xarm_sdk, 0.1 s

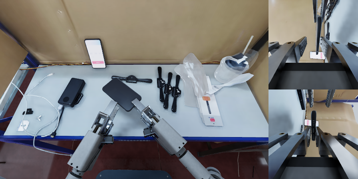R 432 -21 103, 76 65 -1, 1 1 100, 11. L 411 60 119, 92 -39 0, 1 1 -100, 36. Camera 232 -21 545, 51 2 -86, 1 -100 -2
right.set_servo_cartesian([431.6, -21.5, 103.0, 90.6, -0.1, 130.3])
right.set_gripper_position(120)
left.set_servo_cartesian([411.4, 60.4, 119.4, -89.8, 0.5, -113.1])
left.set_gripper_position(377)

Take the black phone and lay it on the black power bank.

right.set_servo_cartesian([431.6, -21.4, 103.2, 90.5, -0.1, 130.3])
right.set_gripper_position(0)
left.set_servo_cartesian([379.8, 41.1, 106.7, -89.7, 0.4, -119.1])
left.set_gripper_position(405)
